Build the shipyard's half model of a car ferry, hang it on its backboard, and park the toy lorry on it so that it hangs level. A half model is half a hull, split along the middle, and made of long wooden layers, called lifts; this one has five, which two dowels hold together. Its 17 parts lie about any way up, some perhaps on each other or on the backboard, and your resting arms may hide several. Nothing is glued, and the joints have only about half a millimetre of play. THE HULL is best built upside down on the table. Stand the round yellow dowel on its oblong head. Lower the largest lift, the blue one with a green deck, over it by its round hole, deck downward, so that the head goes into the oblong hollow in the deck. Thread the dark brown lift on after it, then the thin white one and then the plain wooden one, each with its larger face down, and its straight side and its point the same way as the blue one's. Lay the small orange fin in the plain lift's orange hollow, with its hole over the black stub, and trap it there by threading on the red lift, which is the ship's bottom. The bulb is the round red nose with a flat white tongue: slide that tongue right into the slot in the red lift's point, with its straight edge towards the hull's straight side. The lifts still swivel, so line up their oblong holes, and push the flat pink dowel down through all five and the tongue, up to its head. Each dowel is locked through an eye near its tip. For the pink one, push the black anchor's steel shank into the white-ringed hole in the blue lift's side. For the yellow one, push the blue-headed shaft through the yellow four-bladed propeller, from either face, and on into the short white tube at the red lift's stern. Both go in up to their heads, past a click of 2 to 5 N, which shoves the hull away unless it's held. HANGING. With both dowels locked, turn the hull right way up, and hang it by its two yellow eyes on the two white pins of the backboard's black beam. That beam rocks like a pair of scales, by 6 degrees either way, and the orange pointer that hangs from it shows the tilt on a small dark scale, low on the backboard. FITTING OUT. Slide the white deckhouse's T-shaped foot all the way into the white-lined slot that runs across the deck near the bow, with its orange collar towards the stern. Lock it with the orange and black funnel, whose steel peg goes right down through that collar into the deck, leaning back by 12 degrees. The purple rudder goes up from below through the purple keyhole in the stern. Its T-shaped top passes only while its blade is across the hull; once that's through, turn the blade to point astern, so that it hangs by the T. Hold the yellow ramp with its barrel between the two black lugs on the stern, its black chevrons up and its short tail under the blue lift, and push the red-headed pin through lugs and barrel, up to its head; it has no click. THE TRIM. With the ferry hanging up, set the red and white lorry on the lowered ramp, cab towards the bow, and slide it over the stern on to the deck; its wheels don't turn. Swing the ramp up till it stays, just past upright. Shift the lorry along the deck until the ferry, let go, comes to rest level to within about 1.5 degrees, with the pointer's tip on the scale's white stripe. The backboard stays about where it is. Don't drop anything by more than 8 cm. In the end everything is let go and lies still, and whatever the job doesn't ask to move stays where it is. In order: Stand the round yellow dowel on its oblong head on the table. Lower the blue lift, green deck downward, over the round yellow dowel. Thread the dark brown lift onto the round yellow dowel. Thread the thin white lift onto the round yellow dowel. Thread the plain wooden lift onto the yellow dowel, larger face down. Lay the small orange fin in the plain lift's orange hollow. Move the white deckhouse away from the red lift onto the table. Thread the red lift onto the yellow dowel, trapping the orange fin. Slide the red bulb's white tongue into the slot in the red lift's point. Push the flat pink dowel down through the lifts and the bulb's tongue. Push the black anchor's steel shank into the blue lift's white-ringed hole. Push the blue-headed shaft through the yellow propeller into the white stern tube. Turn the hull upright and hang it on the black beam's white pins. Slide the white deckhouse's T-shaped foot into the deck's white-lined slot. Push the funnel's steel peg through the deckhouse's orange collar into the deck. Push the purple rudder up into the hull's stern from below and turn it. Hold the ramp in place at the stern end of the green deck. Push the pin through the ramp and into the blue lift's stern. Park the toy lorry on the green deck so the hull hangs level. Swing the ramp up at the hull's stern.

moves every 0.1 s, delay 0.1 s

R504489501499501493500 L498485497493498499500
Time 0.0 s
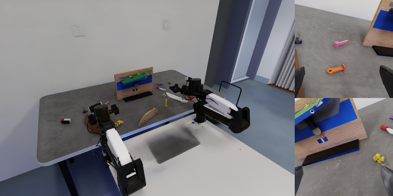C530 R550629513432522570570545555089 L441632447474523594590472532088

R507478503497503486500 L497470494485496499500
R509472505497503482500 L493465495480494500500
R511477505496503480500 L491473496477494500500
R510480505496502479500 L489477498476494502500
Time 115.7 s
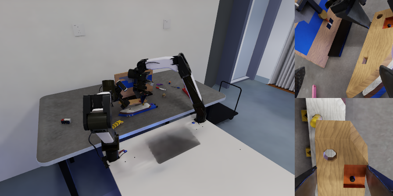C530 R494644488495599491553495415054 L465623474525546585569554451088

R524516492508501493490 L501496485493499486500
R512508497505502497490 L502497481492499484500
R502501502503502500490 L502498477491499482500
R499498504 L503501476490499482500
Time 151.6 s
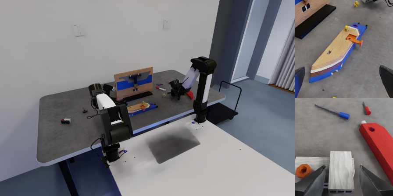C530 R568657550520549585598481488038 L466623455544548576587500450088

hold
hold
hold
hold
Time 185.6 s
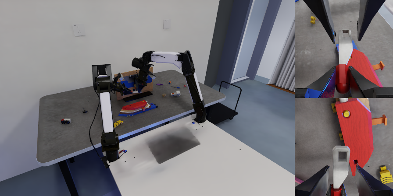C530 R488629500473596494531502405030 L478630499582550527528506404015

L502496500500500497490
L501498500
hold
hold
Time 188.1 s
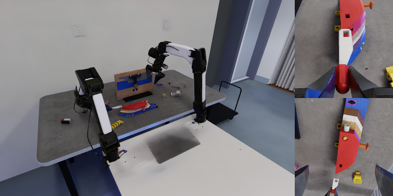C530 R514615510464592488563514423075 L445650473575550545551501414015

R530501506509478510500 L497507496
R526503503510478510500
R523504501511479510500
R518504501512479509500
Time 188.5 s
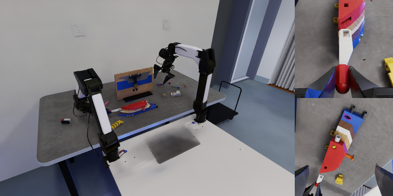C530 R526616511457589487576529442075 L444652472574550546552501415015

R514505501513479509500
R508506501513479509500
R504506501513479509500
R499506502513479508500
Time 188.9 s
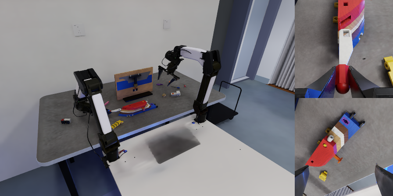C530 R531619510451586487584543466075 L444652472573551545551502414015

R495505502513479507500
R490505503513479507500
R486506502513479507500
R483507502512479506500
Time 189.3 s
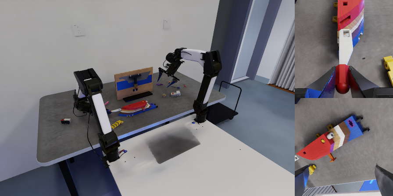C530 R529622511448584486585552494075 L444652472573551545551502414015

R482507502512479506500
R482507502512479507500
R482507501512479507500
R482507501512479507500
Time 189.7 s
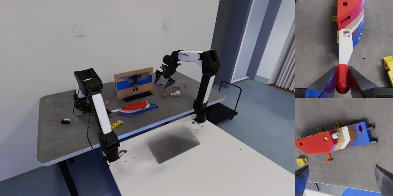C530 R523626511446583483580556521075 L444652472573551545551502414014

R482507500513479507500
R482507499513479507500
R481507499512479508500
R482507499512479508500
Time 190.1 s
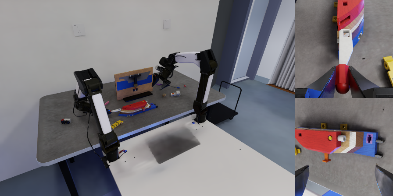C530 R517629510445581480568557547075 L444652472573551545551502414015

R482507498512479508500
R482507497512479508500
R482508496512480509500
R482508496512480509500
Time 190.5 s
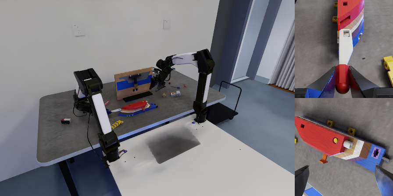C530 R512633508444580477549554568075 L444652472573551545551502414015

R482507496513480509500
R482507495513479509500
R482507494512479509500
R482508494512480509500
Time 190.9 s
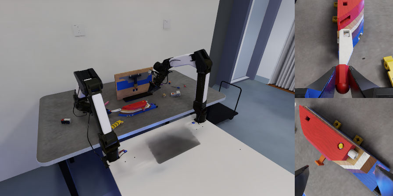C530 R506636506443578474526546585075 L444652472573551545551502414015

R483508493512480510500
R483507493512480510500
R483507492511480510500
R484507492511480510500
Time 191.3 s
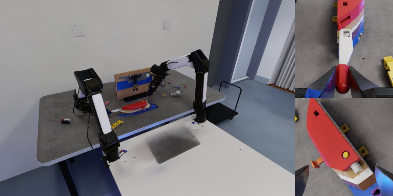C530 R501640504442577471501536593075 L444652472573551545551502414015

R484508491512480510500
R484508490512480511500
R484508490511480511500
R485506490510481511500
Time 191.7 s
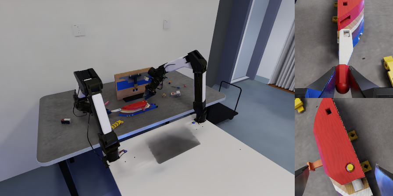C530 R497644500442575468476522595075 L444652472573551545551502414015

R487505491509484510500
R489504492508487508500
R492502495505491506500
R493501496504492505500
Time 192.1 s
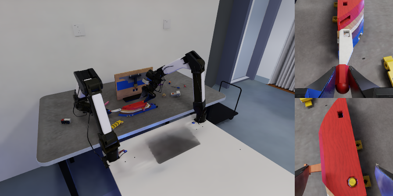C530 R494646498441573466461511591075 L444652472573551545551502414014

R493502495504492505500
R492503493504491506500
R492503493504491506500
R493502494504492505500
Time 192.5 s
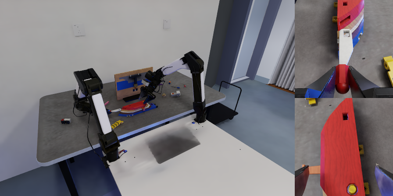C530 R492648496441573465453504588075 L444652472573551545551502414015

R495500496502494504500
R496499497501497503500
R497499498500498502500
R497499498
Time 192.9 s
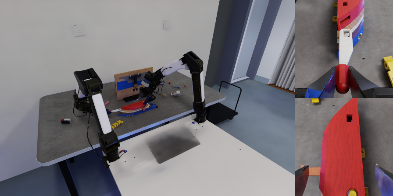C530 R492648496441572464450502586075 L444652472573551545551502414015

R497499498
R497498498
R497498498
R498499499
hold
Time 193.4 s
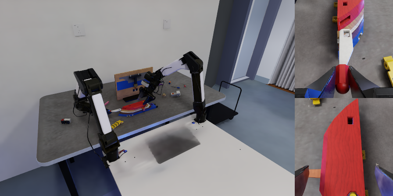C530 R491648495441572463448501586075 L444652472573551545551502414015

hold
hold
R494506497
R489510494500500501500
R489512493
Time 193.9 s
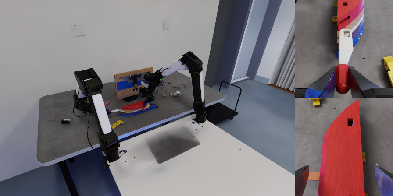C530 R489650494440571462447501585075 L444652472573551545551502414015

R493508497
R495508499
R495508499
R495509499501501499500
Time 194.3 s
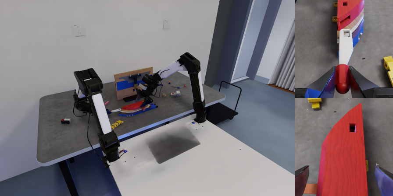C530 R486652492440570462447500585075 L444652472573551545551502414015

R497507499
R497506500
R497507499
R496508499
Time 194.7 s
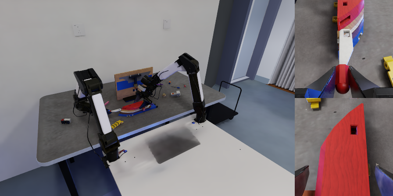C530 R485654491440570462447500584075 L444652472573551545551502414015

R497506500
R499504501
R500502502
R501502503501502499460
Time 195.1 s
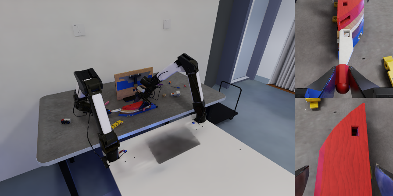C530 R484655490440570462447500585075 L444652472573551545551502414015

R501502502501502499460
R501502501501501499460
R501501501501501500460
R501501501501501500460
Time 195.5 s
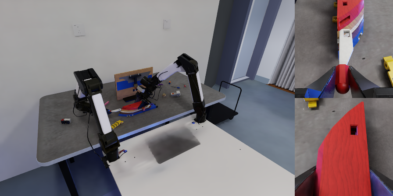C530 R484655491439570463447500585054 L444652472573551545551502414015

R501502501500501499460
hold
hold
hold
